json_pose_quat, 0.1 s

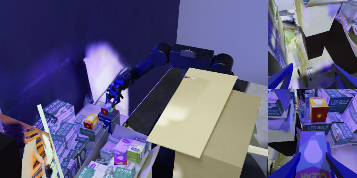R 503 -402 237, 85 -11 -51, -11 -99 2, 42. L 377 57 172, 82 -36 -45, -41 -91 -1, 74. Base. Camera 1877 346 1427, -76 -32 -56, -39 92 0
{"right": {"position": [0.503, -0.402, 0.237], "rotation": [0.036, 0.869, -0.045, 0.491], "gripper": 0.042}, "left": {"position": [0.377, 0.057, 0.172], "rotation": [0.107, 0.832, -0.179, 0.515], "gripper": 0.074}, "base": [0.000, 0.000, 0.000]}

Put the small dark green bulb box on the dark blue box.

{"right": {"position": [0.501, -0.401, 0.232], "rotation": [0.033, 0.871, -0.049, 0.487], "gripper": 0.036}, "left": {"gripper": 0.075}}
